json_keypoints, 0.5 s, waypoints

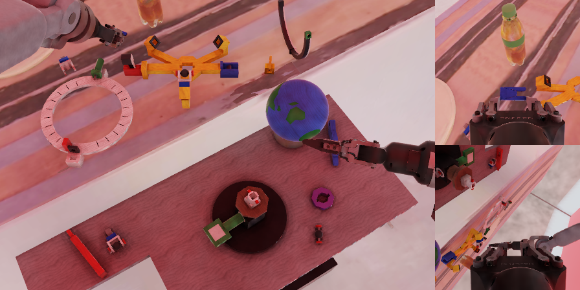R 478 -60 197, 10 98 -17, -51 20 84, 23. L 711 377 109, 55 -2 -83, -22 -97 -12, 50. Camera 99 29 882, 45 8 -89, 18 -98 0
{"right": {"points": [465.5, -177.2, 217.2, 488.7, -63.8, 178.7, 466.5, -55.3, 215.0]}, "left": {"points": [644.9, 379.3, 208.8, 703.3, 342.7, 104.5, 719.0, 410.5, 113.1]}}

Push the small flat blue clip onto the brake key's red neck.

{"right": {"points": [465.5, -177.2, 217.0, 488.6, -63.8, 178.8, 466.7, -55.4, 214.5]}, "left": {"points": [576.1, 302.0, 266.1, 632.8, 262.7, 166.9, 652.3, 281.7, 174.6]}}
